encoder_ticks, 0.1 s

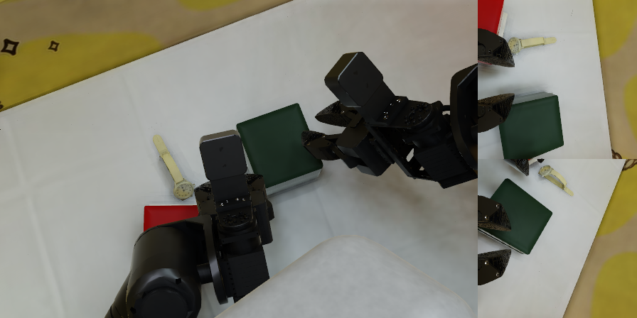R joints -79 -75 108 -135 -94 27 -34, 357 -173 120, 46 30 -84, 52 -85 -2, 26. L joints -9 14 -46 -122 84 49 89, 327 -31 98, 52 -10 -85, -15 -99 3, 38. Camera 159 15 1013, 21 -8 -97, -34 -94 0
1150,1193,3282,516,984,2350,1661,26,1943,2213,1524,665,2999,2601,3065,38

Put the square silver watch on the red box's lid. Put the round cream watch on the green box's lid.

1214,1171,3253,502,909,2263,1551,41,1918,2187,1580,738,2998,2577,3068,49
